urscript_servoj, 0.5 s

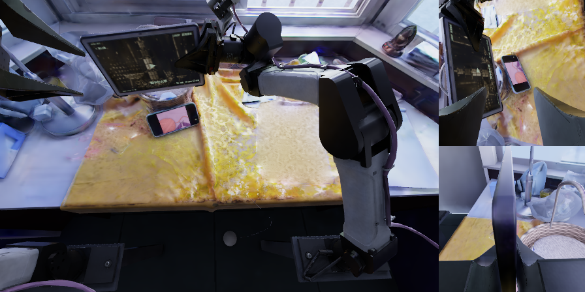R joints 26 137 100 65 -68 31, 436 65 243, -12 98 17, 99 13 -8, 10. L joints -4 83 103 -84 56 91, 275 191 353, 19 -84 -51, -90 7 -43, 59. Camera 49 -12 549, 45 -3 -89, -3 -100 2
servoj([0.4542, 2.3906, 1.7430, 1.1375, -1.1947, 0.5374]) # right
rq_move(225) # right
servoj([-0.0667, 1.4464, 1.7912, -1.4738, 0.9706, 1.5823]) # left
rq_move(82) # left

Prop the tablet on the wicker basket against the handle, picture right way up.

servoj([0.4396, 2.5605, 1.9751, 1.1189, -1.1866, 0.7464]) # right
rq_move(255) # right
servoj([-0.0667, 1.4464, 1.7912, -1.4705, 0.9706, 1.5823]) # left
rq_move(78) # left
